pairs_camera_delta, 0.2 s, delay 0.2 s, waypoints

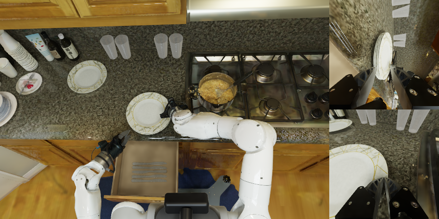R 27 -15 1243, -21 -25 94, 92 -37 11, 0. L -180 121 1167, 50 -58 64, 10 -70 -71, 35. Camera 1144, -8 -46 -88

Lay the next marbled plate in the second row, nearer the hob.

R: position x=+0 y=+3 z=+4 rotation rx=-0.3 ry=+0.0 rz=-0.1 | L: position x=+6 y=-2 z=+5 rotation rx=-0.2 ry=+0.2 rz=+0.1 grip=-1
